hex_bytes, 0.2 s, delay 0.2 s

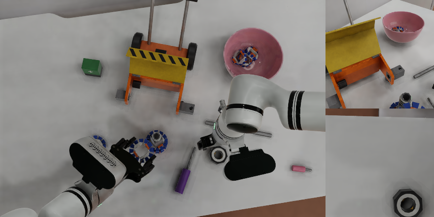R 131 925 158, 0 100 0, -97 0 -24, 58. L -49 830 121, 47 71 53, 75 0 -66, 52. Camera 975, 0 97 25, 100 0 0

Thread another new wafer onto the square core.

8008008007FE8018070008B580B8CC800800800D0B
